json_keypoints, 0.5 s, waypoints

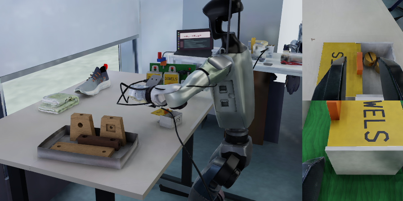R 342 -335 71, 97 -23 -3, 3 0 100, 66. L 224 95 94, -17 -86 -48, -98 19 1, 24. Camera -339 1240 549, 45 -83 -33, -88 -47 0
{"right": {"points": [225.6, -307.2, 74.3, 341.1, -334.5, 27.7, 343.5, -335.0, 114.0]}, "left": {"points": [244.3, 198.8, 151.0, 201.9, 99.4, 94.2, 245.6, 91.1, 93.5]}}

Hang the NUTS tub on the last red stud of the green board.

{"right": {"points": [220.5, -302.9, 76.2, 337.0, -326.9, 29.7, 338.8, -327.9, 117.3]}, "left": {"points": [244.2, 198.5, 150.7, 202.0, 99.1, 94.0, 245.0, 90.8, 93.3]}}
